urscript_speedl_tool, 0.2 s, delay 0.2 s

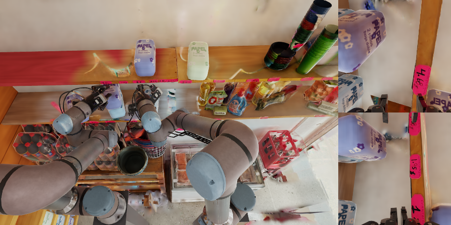R -167 757 673, -29 34 90, -2 -94 35, 7. L -331 754 662, 37 31 88, -2 -94 34, 42. Camera 1096, -1 82 57, 100 1 0

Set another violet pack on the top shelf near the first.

speedl(in_tool([0.024, -0.035, 0.032, 0.04, 0.06, -0.04]), a=5) # right
rq_move(239) # right
speedl(in_tool([0.041, -0.039, 0.002, 0.03, 0.01, -0.04]), a=5) # left
rq_move(130) # left
